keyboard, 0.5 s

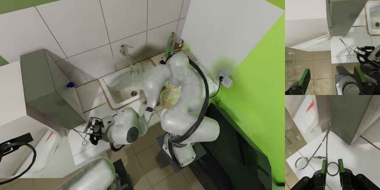R -301 815 232, -76 61 21, 24 -3 97, 28. L -418 474 94, -24 86 44, 88 0 48, 91. Camera 961, 0 86 51, 100 0 0

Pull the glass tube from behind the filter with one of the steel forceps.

R> d40 f52 w12 i3 e12 j3 x27
